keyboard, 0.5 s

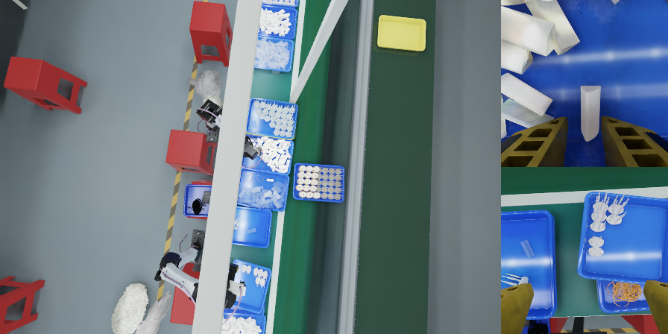R -77 1148 -437, 48 87 -6, -13 0 -99, 94. L -17 1429 264, 18 98 -1, -16 2 -99, 28. Camera 1453, 0 99 11, 100 0 0

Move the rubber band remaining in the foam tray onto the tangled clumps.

L> d20 r25 s23 i2 e31 j3 x1
